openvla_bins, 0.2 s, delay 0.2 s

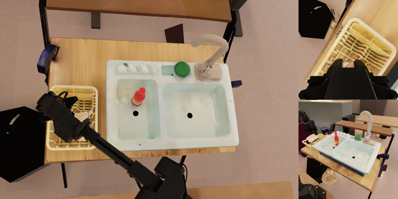R -228 29 662, -20 8 98, 80 -55 21, 19. Camera 775, 20 -26 -94

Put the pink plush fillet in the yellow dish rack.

127 129 132 128 128 128 65
